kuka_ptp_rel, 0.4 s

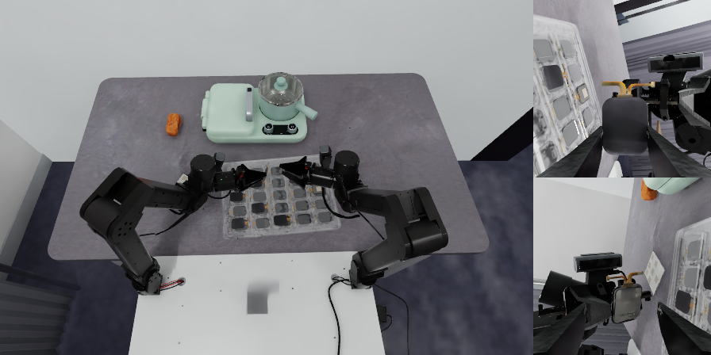R joints 13 86 26 45 -58 65, 291 -88 158, 31 94 -14, 14 -20 -97, 55. L joints -33 98 34 50 42 -64, 279 -18 140, 23 -96 -18, -20 -23 95, 34. Camera -145 -11 916, 48 -3 -88, -3 -100 2

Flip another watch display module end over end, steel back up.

R: PTP_REL {A1 10.12, A2 6.08, A3 -0.85, A4 15.38, A5 13.67, A6 15.81}
R: GRIP(55.3)
L: PTP_REL {A1 0.63, A2 -1.00, A3 -5.37, A4 12.33, A5 -5.35, A6 -15.07}
L: GRIP(27.5)
